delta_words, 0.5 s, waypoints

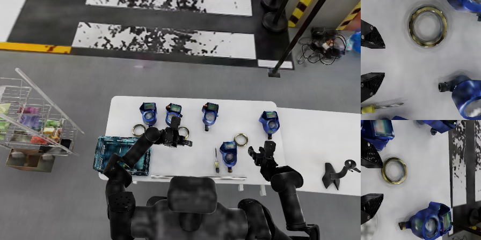R 467 1269 366, 4 75 66, 100 0 -7, 43. L 64 1346 417, 44 89 12, 89 -42 -17, 42. Camera 1450, 2 92 40, 100 -2 0

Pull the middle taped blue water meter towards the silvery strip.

R right 0 tipaway 0 open 1 L left 127 up 20 away 107 tipaway 8 cw 1 tipleft 9 open 1
